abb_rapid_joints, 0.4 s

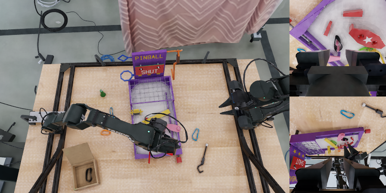R joints 8 30 48 -63 5 5, -7 -283 217, 0 71 -70, -100 -1 0, 24. L joints -16 132 113 -59 -26 -74, -67 -34 73, 37 -29 -88, 51 86 -6, 35. Camera -312 22 997, 43 1 -90, -2 -100 -2
T_ROB_R: MoveAbsJ [8.0,29.8,47.9,-62.8,5.0,4.5], vmax, fine, tool0;
T_ROB_R: g_MoveTo 23.6;
T_ROB_L: MoveAbsJ [-16.0,132.1,112.7,-59.3,-26.2,-73.8], vmax, fine, tool0;
T_ROB_L: g_MoveTo 34.6;

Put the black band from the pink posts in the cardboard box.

T_ROB_R: MoveAbsJ [11.7,30.0,48.6,-63.6,8.9,9.6], vmax, fine, tool0;
T_ROB_R: g_MoveTo 24.0;
T_ROB_L: g_MoveTo 35.0;
